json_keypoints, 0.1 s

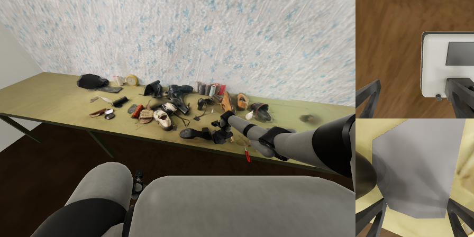R 517 -244 12, 1 0 -100, 43 -90 0, 79. L 221 291 -122, 9 1 -100, 0 -100 -1, 89. Base. Camera 65 61 693, 70 0 -71, 0 -100 0
{"right": {"points": [515.6, -244.1, 131.9, 495.4, -198.9, 11.9, 538.5, -288.2, 12.0]}, "left": {"points": [210.3, 289.9, -2.9, 220.8, 236.4, -123.0, 220.7, 345.9, -121.9]}, "base": [0.0, 0.0, 0.000]}

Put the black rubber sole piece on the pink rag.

{"right": {"points": [515.2, -244.3, 132.0, 496.5, -201.3, 11.9, 537.4, -285.8, 12.0]}, "left": {"points": [210.1, 289.8, -3.2, 220.7, 236.5, -123.3, 220.5, 345.7, -122.1]}, "base": [-0.2, 0.0, 0.000]}
